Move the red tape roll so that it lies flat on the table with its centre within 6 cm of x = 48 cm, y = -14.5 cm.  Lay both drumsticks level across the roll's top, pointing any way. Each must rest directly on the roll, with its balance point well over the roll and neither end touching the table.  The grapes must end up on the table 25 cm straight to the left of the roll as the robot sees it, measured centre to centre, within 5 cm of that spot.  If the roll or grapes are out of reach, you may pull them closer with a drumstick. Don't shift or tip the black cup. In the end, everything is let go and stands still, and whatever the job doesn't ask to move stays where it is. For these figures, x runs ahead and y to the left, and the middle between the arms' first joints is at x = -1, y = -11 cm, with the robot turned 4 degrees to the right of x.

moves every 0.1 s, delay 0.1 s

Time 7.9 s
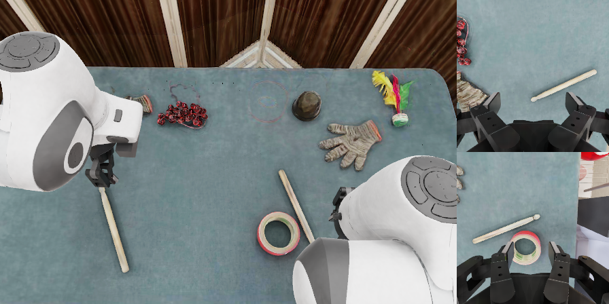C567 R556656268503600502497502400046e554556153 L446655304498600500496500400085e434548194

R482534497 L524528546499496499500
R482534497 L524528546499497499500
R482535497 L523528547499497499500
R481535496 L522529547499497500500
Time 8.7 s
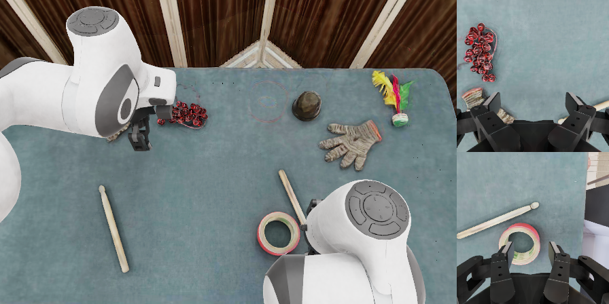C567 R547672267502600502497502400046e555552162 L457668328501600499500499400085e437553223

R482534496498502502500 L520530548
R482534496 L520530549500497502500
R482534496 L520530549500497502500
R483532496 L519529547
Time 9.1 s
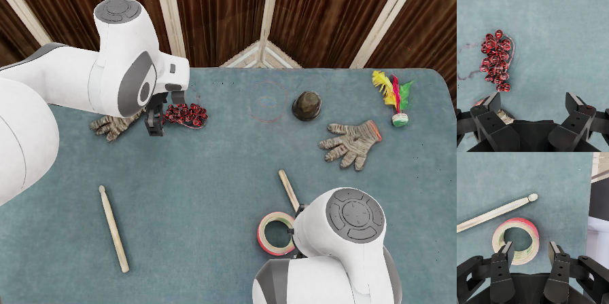C567 R542681266501600501497501400046e554550171 L463676342501600499502499400085e439560238

R485528496 L516527543
R488524496 L513524537500498502500
R490520496 L510520531
R491517496 L508516524
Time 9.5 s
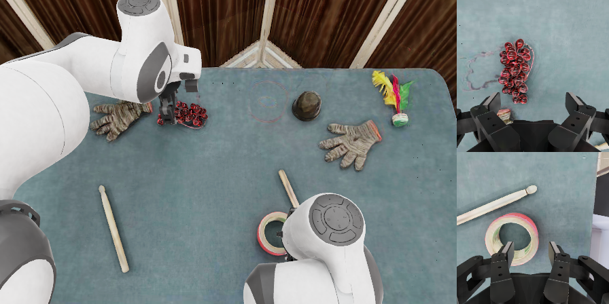C567 R539687266501600501497501400046e553549178 L468682353501600500504500400085e441567248

R492515496 L506513519
R492514496 L504511516
R493513496 L503510513498499502500
R493512496 L502510511498499502500
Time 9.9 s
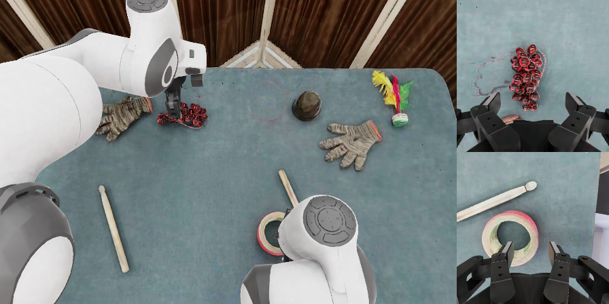C567 R537690266500600501497501400046e553549182 L470685358502600501504501400085e442572252

R494512496 L502510510498499502500
R494512496 L503510509498499503500
R494512496 L503510509498499503500
R494510496 L502508506498499503500
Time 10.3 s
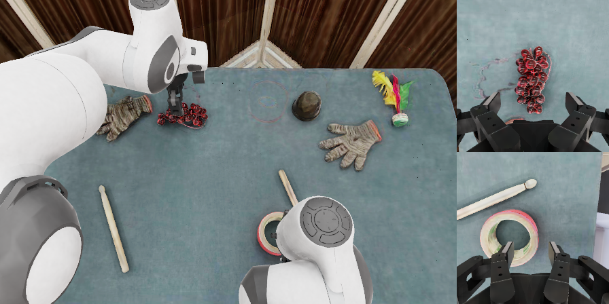C567 R537691266500600501497501400046e553549183 L471686361502600501505501400085e443574255

R495509496 L500507504498499503500
R495507496 L499506502498499503500
R496507496 L498505501498499503500
R496507497 L498504501498499503500
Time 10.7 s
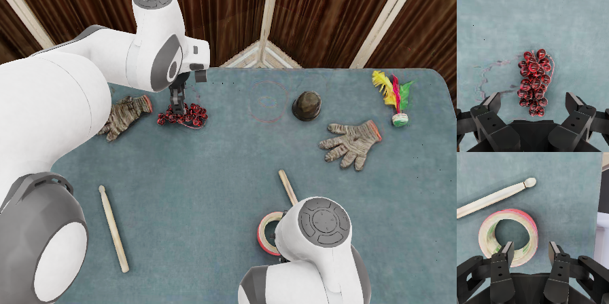C567 R536692266500600501497501400046e553549184 L472687362502600501505501400085e443575256

R497506497 L499504501
R498505497 L500503501
R499502498 L500502501
hold
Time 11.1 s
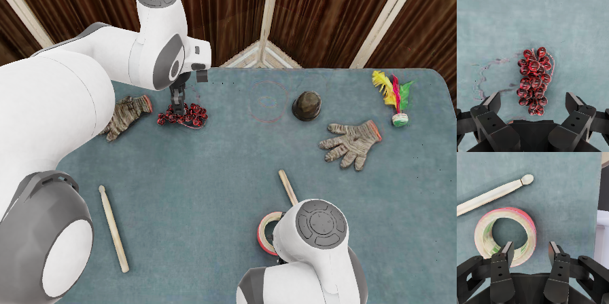C567 R535694265500600500495500400046e552548186 L471688362500600500506500400085e444577257

hold
hold
hold
hold
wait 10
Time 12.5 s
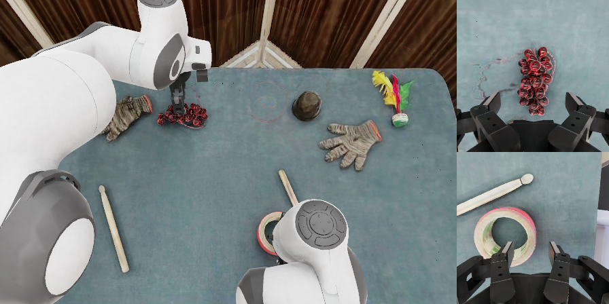C567 R535694265500600500495500400046e552548186 L471688362499600499506500400085e444577257

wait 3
R501512499 L499514497500502500500
R501523499 L498529495500503500500
R501530500 L497539494500504500500
R501537501 L498548498501504499500
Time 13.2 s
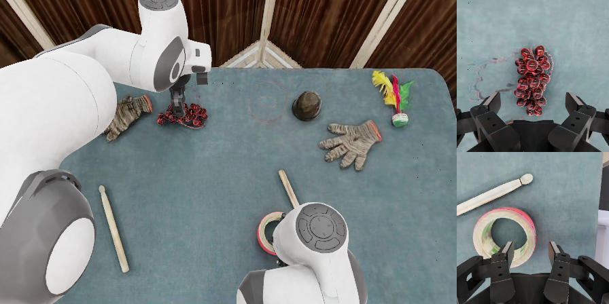C567 R535695264500600501495501400046e552549188 L471691361499600498506498400085e444578258

R501541502 L499553502502504499500
R502538504 L499548505503504499500
R501534504 L499540507503503499500
R500529505 L499532508503502499500
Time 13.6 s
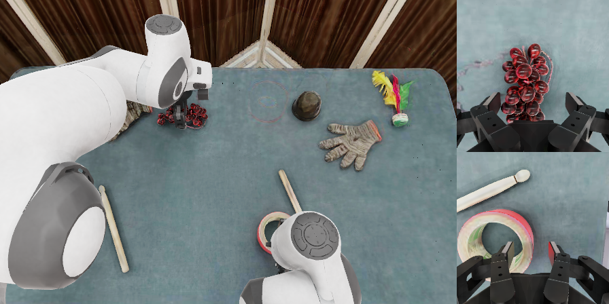C567 R536703263500600502495502400046e551549198 L471703359499600497504497400085e444582261

R499520507 L499521508503502499500
R499514508 L499512509503502499500
R500510509499500501460 L500507510503502499460
R501508509499500501460 L500505510503502499460
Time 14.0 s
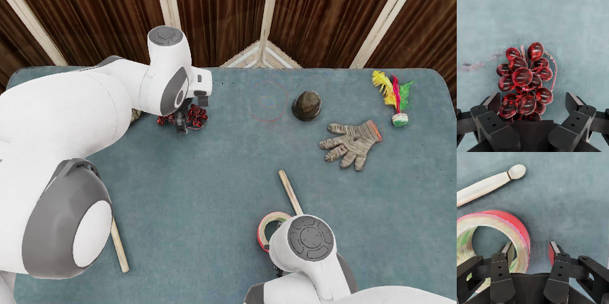C567 R536708262500600500495500400044e552551206 L470710358499600497504497400083e445585263

R501507509499500501460 L500504510503502499460
R501507508499500501467 L500505509503502499460
R501507506499499501477 L499505508502502499460
R501505503499499500484e501502509 L499506506502501499460
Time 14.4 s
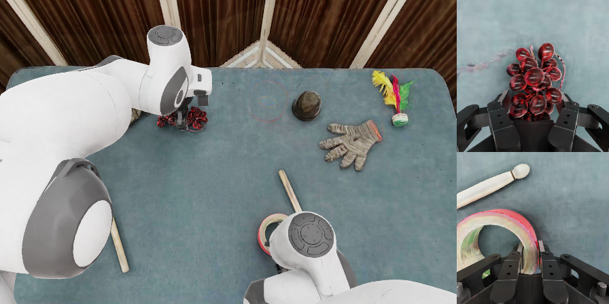C567 R536709264500600501494501400016e552551207 L470710360499600498503498400058e445585263

R501495503499499500484 L499496504501501500460
R501485502499499500484 L500486502501500500460
R500472502 L500474501500500500460
R500460501 L500462500
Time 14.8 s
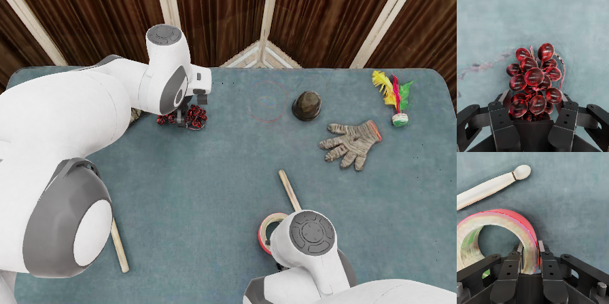C567 R536708264500600500494500400016e552551206 L470709361500600500502500400057e445585263

R498463500 L499465497
R498471499 L499472493
R499482496 L499481490
R500491494 L499489488497500500490
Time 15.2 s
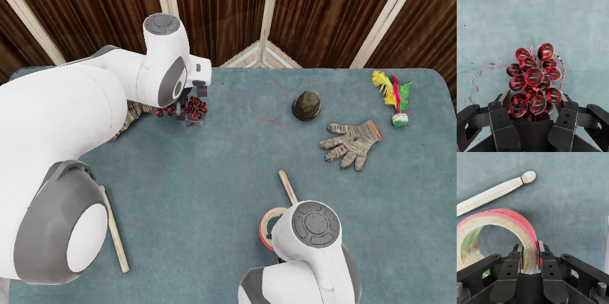C567 R536700266500600500494500400016e552549197 L471702364500600503501503400057e444583262

R500495492 L499492488497500500490
R500496492 L499492488497500500490
R500495494 L499491489497499500490
R500495497 L500492491
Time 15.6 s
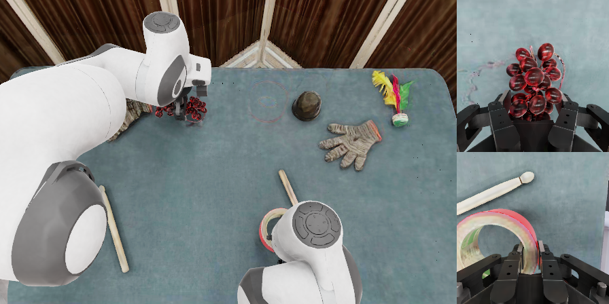C567 R536700265500600499495499400016e552549195 L470702363499600501501501400057e444582261

R500496499 L500494493
R501498500 L501497496
L502500497
L502502499
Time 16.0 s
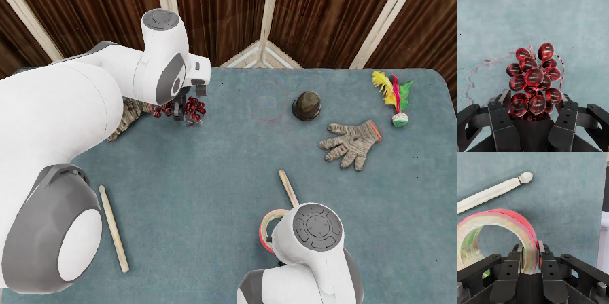C567 R536698264500600500496500400016e552549192 L470699361499600500501500400057e444580260

L502502500
L501502502
L501501503
L501501503
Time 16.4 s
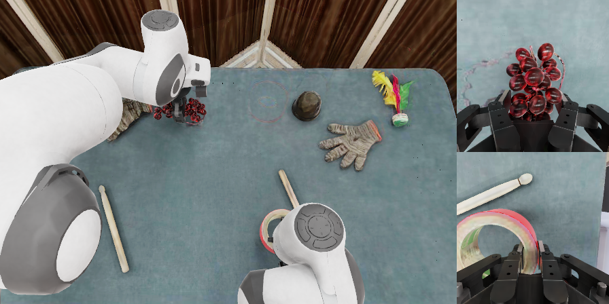C567 R536698264500600500496500400016e552549192 L470700360499600499502499400057e444580260

L501501503
L501501503
L501501503
L501501503
L501501503
L501501503
L501501503
L501501503
L501501502
R499500502 L501502502
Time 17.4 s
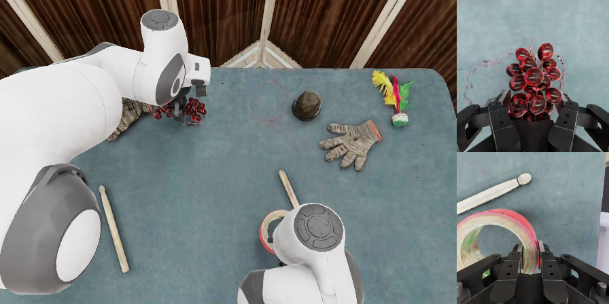C567 R536699264500600499496499400016e552549192 L470700360500600499502499400057e444580260

R499499502 L500502502
R499499502 L500502501
R499499502 L500502501
hold
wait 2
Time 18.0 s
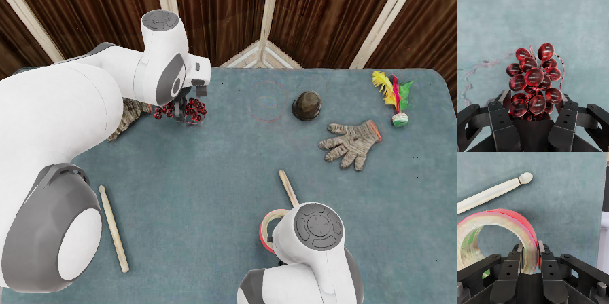C567 R536698264500600500496500400016e552549193 L470700361500600499502499400057e444580260

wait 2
R491500510 L492499487500503500490
R482500520 L484499475500505500490
R481500522 L481499471500505500490
R476502527 L476496460500507500490
R473503529 L473492453500508500490
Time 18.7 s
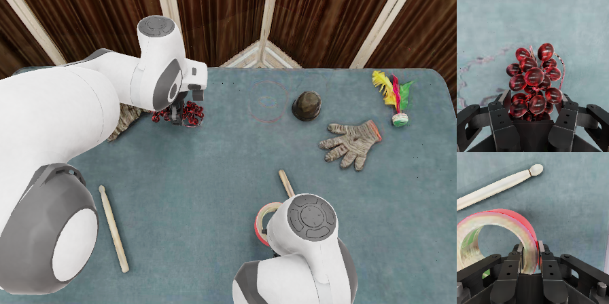C567 R533698268499600501496501400016e551549195 L468702359500600500501500400057e443580259

R471503530 L472490448500509500490
R470502532 L471488444500509501490
R470502533 L470488442500510501490
R471502533 L471489443500510501490
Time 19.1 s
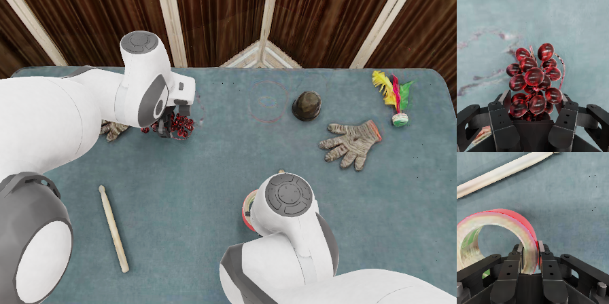C567 R524698278499600501497501400016e550551205 L461702348500600500495500400057e440573254

R470502534 L470489443500510500490
R469501534 L470490442500510500490
R469501533 L471490444500510500490
R469502534 L471491443500509500490
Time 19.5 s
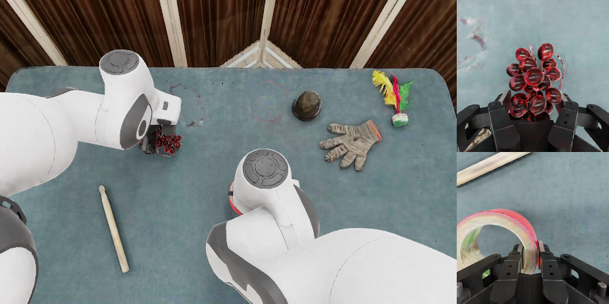C567 R516698288499600501496501400016e549553214 L453702336500600499488499401057e437566246

R469503535 L472492443500509500490
R470504533 L474493445501509500490
R479504524 L481492457501507500490
R485510518 L486499464501506500490
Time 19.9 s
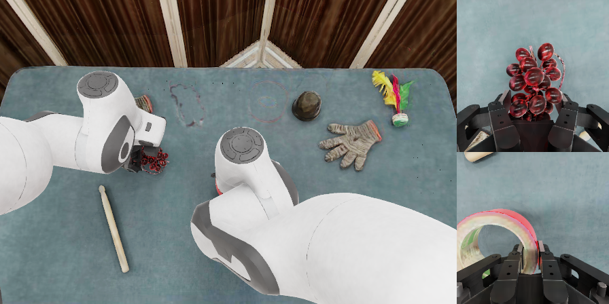C567 R508698296499600500496500400016e547556221 L446702325499600499482499402057e434561240

R490513513 L490504470500505500490
R493514511 L491509473500505500490
R493513511 L491510476500505500490
R494510510 L491508479500504500490
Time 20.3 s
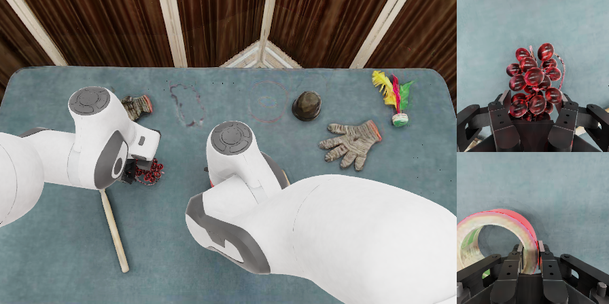C567 R504703300499600499496499400016e546560228 L443704318500600499479499402057e433559237

R495508509 L492508484500504500490
R496506507 L494508488500504500490
R497505506 L495509491500503500490
R498505505 L496510492500503500490
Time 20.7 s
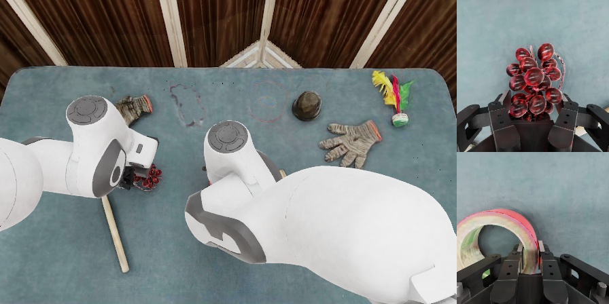C567 R503707301500600497496497400016e545563232 L441706315500600500478500402057e433560237

R498505505 L496511492500503500490
R497503505 L496510492500503500490
R497502505 L495507492500503500490
R498502504 L495504493500503501490
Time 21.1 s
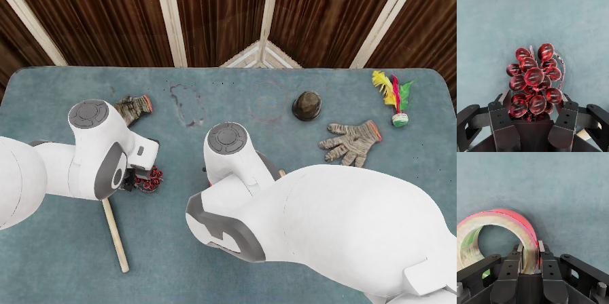C567 R503708302500600498496498400016e545563233 L442709315500600500478500402057e433561239

R498502504 L495502493500503501490
R498502504 L495501493500503501490
R498502504 L495501493500503501490
R498501503 L495501493500503501490
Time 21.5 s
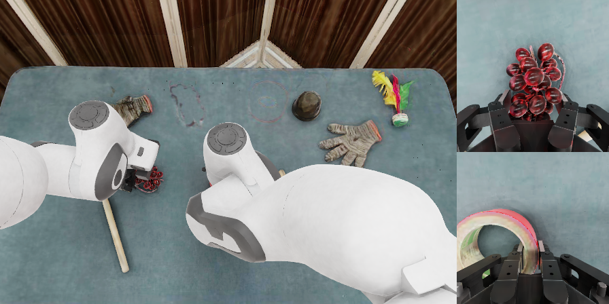C567 R503708302500600499496499400016e545564233 L442709315500600500478500402057e433561240

R498501502 L496500493
L496500493
L497500494
L497500494
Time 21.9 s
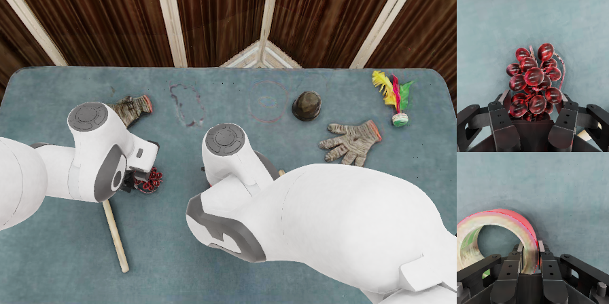C567 R503708303500600499496499400016e544564233 L441710315500600501477501403057e433561240

L497500494
L499500495
L500500497
L501500498
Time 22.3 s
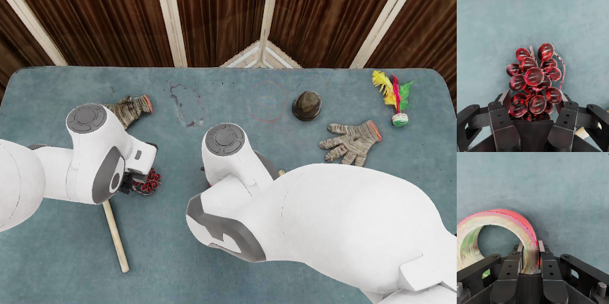C567 R503708303500600500495500400016e544564233 L440710313500600500476500403057e433561239

hold
hold
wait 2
R500500500500500501522 L501499500500500500524
R500500500500500501522 L501499501500500500524
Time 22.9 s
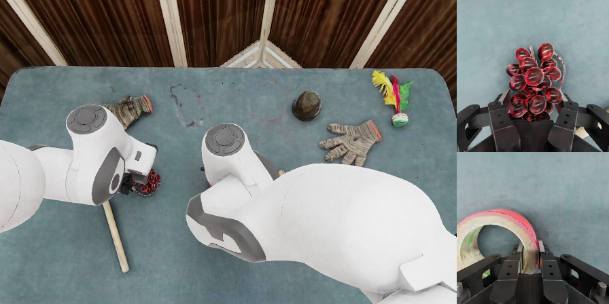C567 R503708303500600500495500400016e544564233 L440710313500600500476500403057e433560239

R500500500500500500522 L501499501500500500524
R501498499500500500513 L501499502500500500517
R501477500 L500473504500499500509
R501456501 L500449504
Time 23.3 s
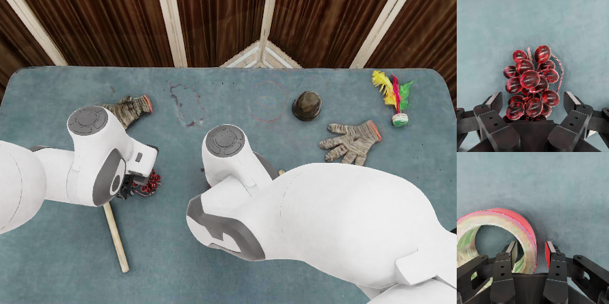C567 R502710303500600500495500400038e544564234 L441710312499600500475499403080e433560238

R510449497500505500500 L498443498500503500500
R519447491499510500500 L497445490500506499500
R531460484498516499500 L496463479499511498461
R540475478498520499500 L493480469499515498461
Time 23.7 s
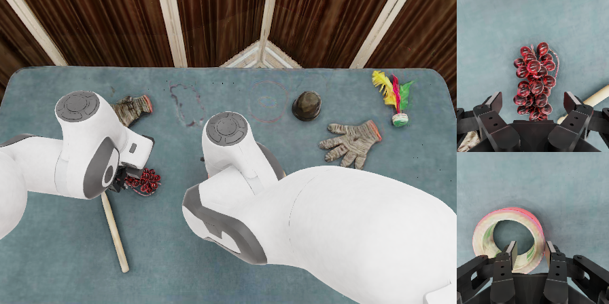C567 R503699306499600502489502401038e546560228 L440697313498600501471501404079e433555229

R544487474497524499500 L491493465498518498465
R545494472497526499500 L491499464498519498473
R544495474498527500500 L491500467499520498482
R542495475499527500500 L492499469500520498491
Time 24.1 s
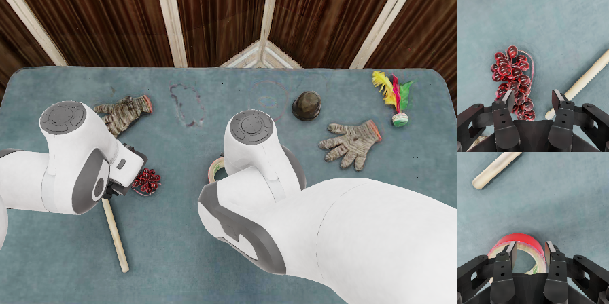C567 R513696304500600501470501405038e548557223 L437695305498600500456499410050e433552221

R541494477500527501500 L492498471501520498500
R541494477500527501500 L492498472502520498500
R541494478500528501500 L491498472502520498500
R540494478501528500500 L490498472502520499500
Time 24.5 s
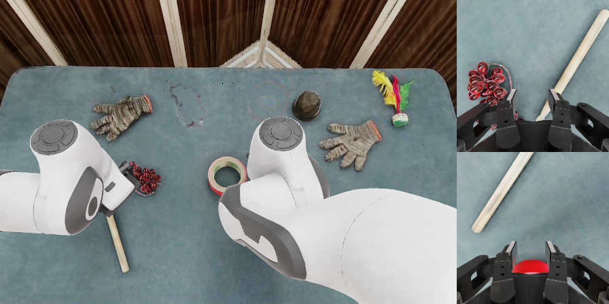C567 R526698300500600499442499418038e551555220 L435696295499600498436498423041e433551216

R539494478501528500500 L489498472502520499500
R538494478501527500500 L489498473502519499500
R527493480501519501500 L491497481503514498500
R525493481501518501500 L492497484503512498500
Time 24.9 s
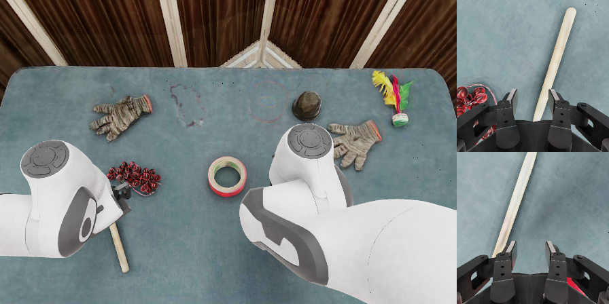C567 R538698297501600500423500436038e553554217 L433697286498600498422497438041e433550210

R522494482500517501500 L493497486503512498500
R521494483500516501500 L494497486502511499500
R517494485500513501500 L495496490502508499500
R515494485501511501500 L496496492502507499500
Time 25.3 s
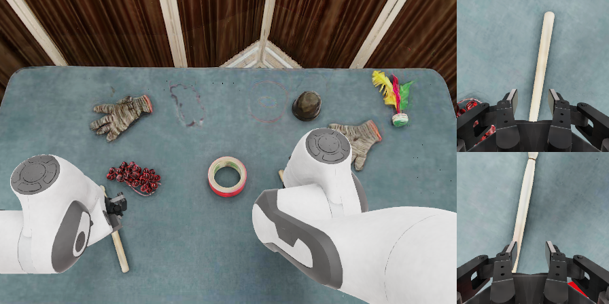C567 R544698295501600499414500449038e555553215 L431698281499600498415498448041e433549207

R513494486501510501500 L497496494502506499500
R512494486501509501500 L497496495502506499500
R512494486501509501500 L497497495502506499500
R511494486500509501500 L497497495502506499500
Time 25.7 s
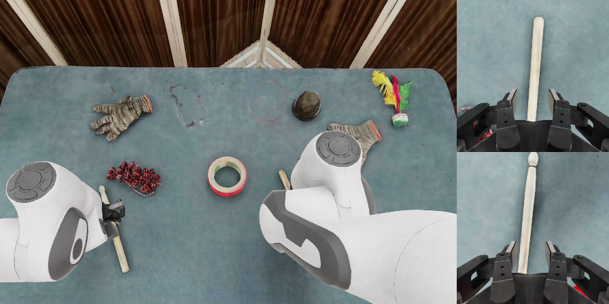C567 R548698294501600500410500457038e555553214 L430698278499600498411498454041e433549204

R511495486500509501500 L497497495502505499500
R509495487500508501500 L498496497502504499500
R507494487500505501500 L499496499503503499500
R504494488501503501500 L499496501503502499500
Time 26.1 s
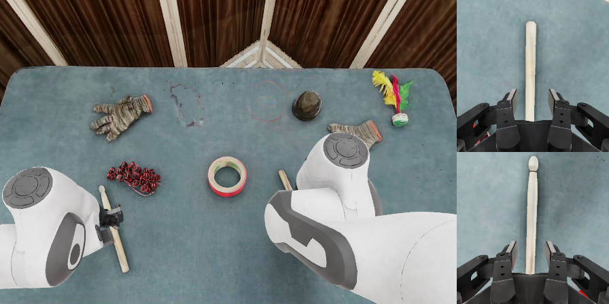C567 R550699294501600499407500463038e556553214 L429698276499600498409498458041e433549203

R502494488 L500496502
R501494489 L500496503
R501494489 L500496503
R501494490 L500496503
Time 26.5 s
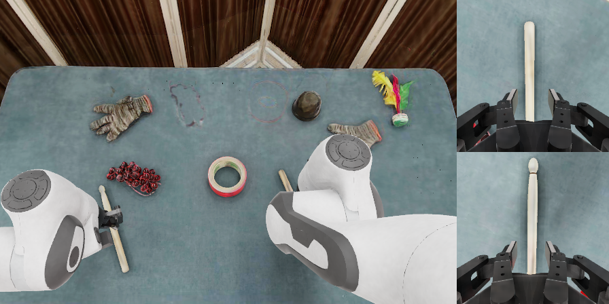C567 R551698293500600500407500464038e556553213 L429698276499600499409499459041e433549202

R501495493 L500497501
R500497496 L501499500
L501500500
hold
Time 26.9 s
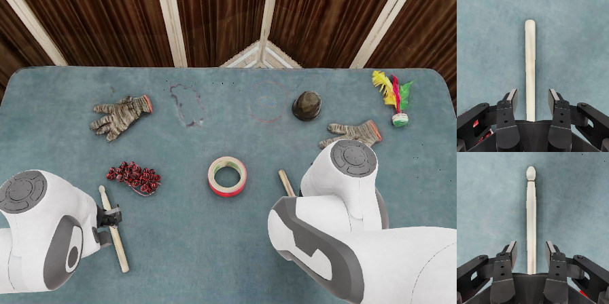C567 R551697290500600501406500466038e556552210 L429697277500600501409500459041e433549201

R499502502
R500502502
R500502502
R500502502
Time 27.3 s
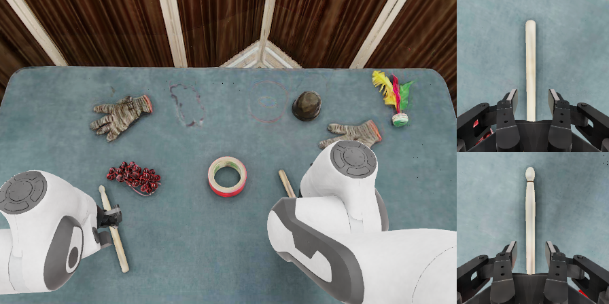C567 R551697290500600501406500466038e556551209 L429697277500600501409500459041e433548201

R500502502
R500502502
R500502502
R500502502
R500502502
R500502502
R500501502
